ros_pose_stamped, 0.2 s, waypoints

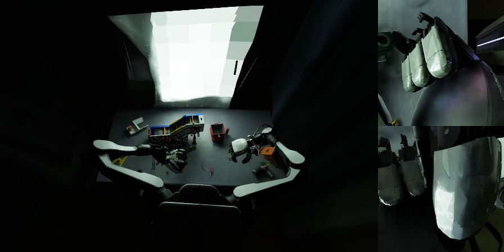R 288 -249 111, -64 -4 -77, -6 -99 11, 28, tips 30 98 74, 32 44 78, 27 73 8, 43 70 -3, 56 69 -17. L 293 83 123, 81 -42 -41, -56 -33 -76, 22, tips 27 -93 79, 28 -44 81, 22 -72 16, 38 -71 6, 54 -70 -5. Camera -198 31 1221, 54 4 -84, 9 -100 2
right_pose: {position: {x: 0.2882, y: -0.2493, z: 0.1115}, orientation: {x: 0.939, y: -0.047, z: -0.339, w: 0.040}}
right_gripper: {position: 0.0278}
right_thumb: {thumb_x: 0.0299, thumb_y: 0.0978, thumb_z: 0.0736}
right_index: {index_x: 0.0323, index_y: 0.0445, index_z: 0.0779}
right_middle: {middle_x: 0.0267, middle_y: 0.0733, middle_z: 0.0080}
right_ring: {ring_x: 0.0429, ring_y: 0.0704, ring_z: -0.0033}
right_little: {little_x: 0.0561, little_y: 0.0692, little_z: -0.0173}
left_pose: {position: {x: 0.2933, y: 0.0828, z: 0.1227}, orientation: {x: -0.624, y: 0.561, z: -0.527, w: 0.135}}
left_gripper: {position: 0.0225}
left_thumb: {thumb_x: 0.0271, thumb_y: -0.0929, thumb_z: 0.0788}
left_index: {index_x: 0.0276, index_y: -0.0438, index_z: 0.0808}
left_middle: {middle_x: 0.0216, middle_y: -0.0721, middle_z: 0.0165}
left_ring: {ring_x: 0.0375, ring_y: -0.0714, ring_z: 0.0060}
left_little: {little_x: 0.0543, little_y: -0.0697, little_z: -0.0052}

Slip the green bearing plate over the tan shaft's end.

right_pose: {position: {x: 0.2882, y: -0.2493, z: 0.1116}, orientation: {x: 0.939, y: -0.047, z: -0.339, w: 0.040}}
right_gripper: {position: 0.0336}
right_thumb: {thumb_x: 0.0299, thumb_y: 0.0974, thumb_z: 0.0735}
right_index: {index_x: 0.0323, index_y: 0.0449, index_z: 0.0778}
left_pose: {position: {x: 0.3040, y: 0.0751, z: 0.1306}, orientation: {x: -0.559, y: 0.584, z: -0.559, w: 0.184}}
left_gripper: {position: 0.0000}
left_middle: {middle_x: 0.0216, middle_y: -0.0721, middle_z: 0.0164}
